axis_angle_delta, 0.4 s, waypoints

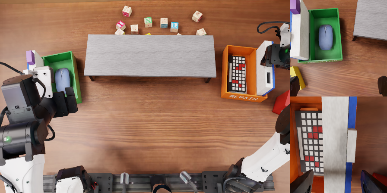R 383 -398 137, 18 8 -98, -13 -99 -10, 54. L 245 289 253, 63 7 -77, 11 -99 0, 93. Camera 24 27 902, 31 1 -95, -2 -100 -2

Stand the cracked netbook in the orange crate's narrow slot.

right position: 0.6 -0.6 8.7; rotation: -0.68 -0.74 -0.02 3.0; gripper: 9.4
left position: 0.0 0.0 0.0; rotation: -0.41 0.91 0.10 0.1; gripper: 9.4
